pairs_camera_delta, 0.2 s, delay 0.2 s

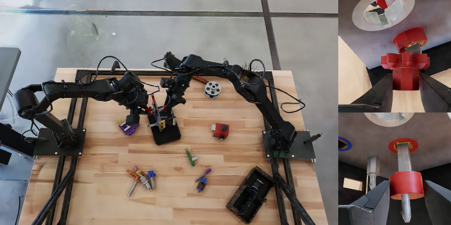R -9 -25 1042, -51 81 28, -21 -44 87, 27. L -102 -9 1042, 60 37 71, -6 90 -42, 20. Camera 1030, 0 -41 -91

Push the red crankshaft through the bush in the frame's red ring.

R: position x=-12 y=+4 z=-3 rotation rx=-0.1 ry=-0.7 rz=-0.4 grip=-27 | L: position x=+1 y=-1 z=-1 rotation rx=+0.5 ry=+1.5 rz=-0.4 grip=-20
